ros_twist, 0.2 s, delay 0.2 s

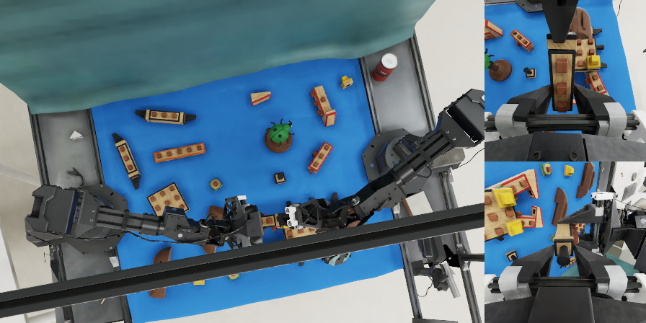R -116 -75 252, 9 71 -70, 0 70 71, 31. L -113 -11 190, 4 -71 -70, -100 2 -8, 31. Camera -193 47 1399, 20 -3 -98, -18 -98 0

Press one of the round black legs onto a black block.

right_twist: {linear: {x: 0.006, y: -0.002, z: -0.001}, angular: {x: 0.00, y: 0.00, z: 0.00}}
right_gripper: {position: 0.000}
left_twist: {linear: {x: 0.007, y: -0.002, z: -0.001}, angular: {x: 0.00, y: 0.00, z: 0.00}}
left_gripper: {position: 0.000}
